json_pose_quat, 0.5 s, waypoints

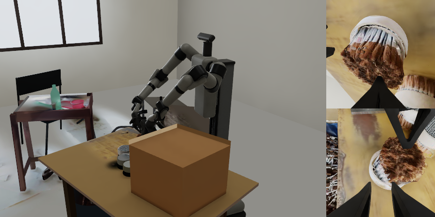R 453 51 55, -13 79 -60, 95 27 16, 27. L 472 136 62, 38 -31 -87, -20 89 -40, 0. Camera 895 1709 835, -31 -89 -34, -94 33 0
{"right": {"position": [0.453, 0.051, 0.055], "rotation": [0.310, -0.508, -0.735, -0.325], "gripper": 0.027}, "left": {"position": [0.472, 0.136, 0.062], "rotation": [0.169, -0.138, 0.958, -0.186], "gripper": 0.000}}

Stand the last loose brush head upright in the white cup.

{"right": {"position": [0.485, -0.003, 0.066], "rotation": [0.135, -0.350, -0.901, -0.218], "gripper": 0.028}, "left": {"position": [0.468, 0.137, 0.057], "rotation": [0.160, -0.138, 0.960, -0.181]}}
